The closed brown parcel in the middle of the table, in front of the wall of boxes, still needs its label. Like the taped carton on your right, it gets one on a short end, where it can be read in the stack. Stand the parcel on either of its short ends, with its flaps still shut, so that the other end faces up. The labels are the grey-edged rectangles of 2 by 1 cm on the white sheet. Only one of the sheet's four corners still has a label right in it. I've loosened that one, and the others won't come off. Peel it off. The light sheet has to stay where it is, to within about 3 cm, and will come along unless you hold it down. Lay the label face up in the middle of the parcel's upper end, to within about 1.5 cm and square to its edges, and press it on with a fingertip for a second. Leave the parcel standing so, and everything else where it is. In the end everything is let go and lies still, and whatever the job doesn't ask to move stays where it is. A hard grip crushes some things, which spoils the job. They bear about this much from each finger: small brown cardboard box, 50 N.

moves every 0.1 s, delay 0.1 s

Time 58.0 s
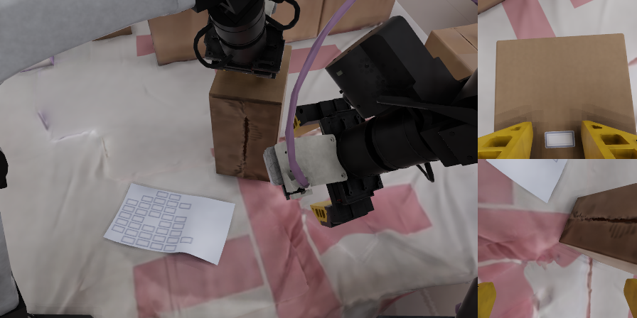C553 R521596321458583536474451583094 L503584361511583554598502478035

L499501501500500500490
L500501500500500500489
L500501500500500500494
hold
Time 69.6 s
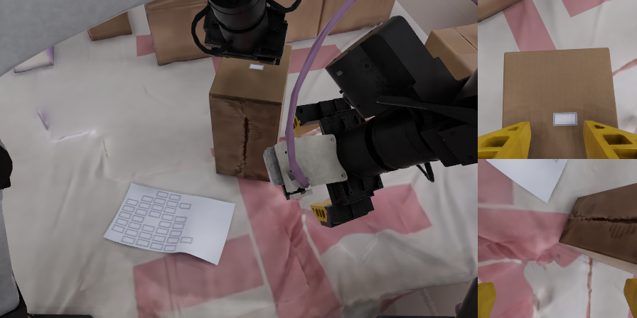C553 R521596321458583536474451583094 L503577360512583555597500478049

L504464492507499494523
L503470495507498494522
L504468496508498493511
L505464498509498492500
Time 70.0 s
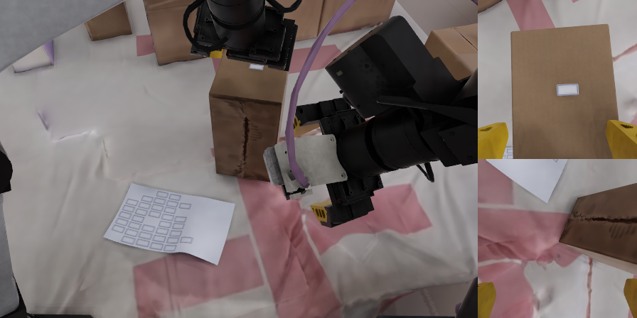C553 R521596321458583536474451583094 L501577354508586550597504477071

L506462502510498490500
L506460504511497490523
L506462504511497491523
L507463503511498491512
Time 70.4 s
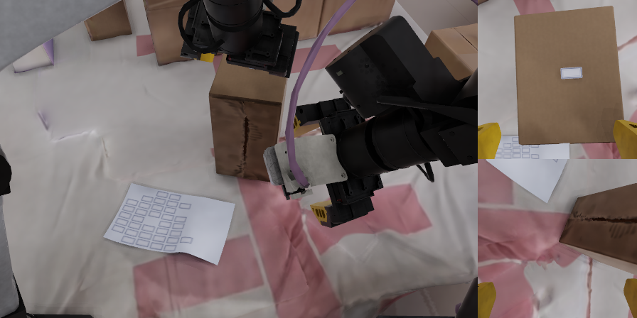C553 R521596321458583536474451583094 L499575351506587548597506477093

L508465503510498492500
L508468505510498492500
L510469509511498490500
L511475511510498491500
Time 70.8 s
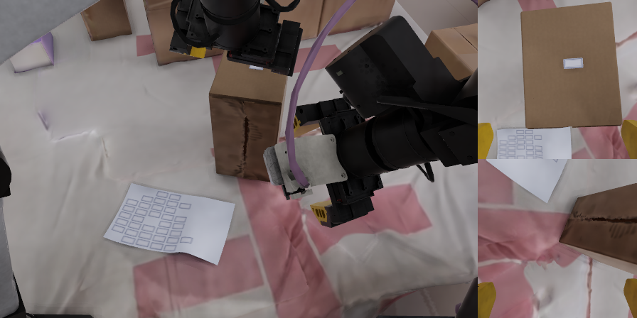C553 R521596321458583536474451583094 L499572349506588548597507477093

L512476512510498491500
L512476512511498491500
L513475513511498490500
L513478513510498490500
